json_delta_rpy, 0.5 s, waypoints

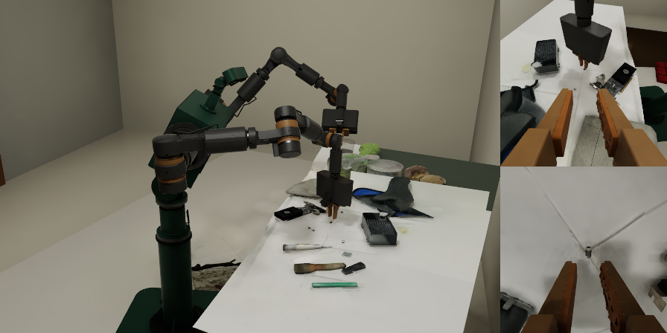R 619 -95 34, 0 1 -100, -68 73 0, 15. L 642 131 241, -9 -81 -58, -99 11 0, 17. Base. Head -14 62. Camera 480 -1760 820, -9 93 -34, 100 10 0

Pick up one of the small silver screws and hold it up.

{"right": {"position": {"x": -6.9, "y": -3.5, "z": -14.7}, "rotation": {"roll": 0.0, "pitch": 0.2, "yaw": -0.1}, "grip": 0.20}, "left": {"position": {"x": 0.0, "y": 0.1, "z": -0.2}, "rotation": {"roll": 0.0, "pitch": 0.0, "yaw": 0.1}, "grip": 0.22}, "head": {"pan": 0.2, "tilt": -0.1}}
